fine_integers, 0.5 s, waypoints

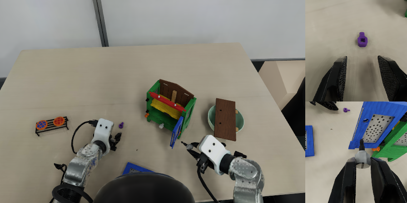R 280 -133 125, 62 61 -49, 77 -60 23, 17. L 395 116 26, 80 -31 -51, -35 -94 1, 38. Camera 19 2 671, 63 -3 -78, -2 -100 2
27998,-13262,12498,-21770,-12419,-14252,1713,39468,11633,2577,25322,-4538,14465,3840

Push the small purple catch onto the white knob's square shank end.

29287,-12810,13453,-20920,-13666,-13944,0,39686,11340,2935,25253,-4573,14578,3696
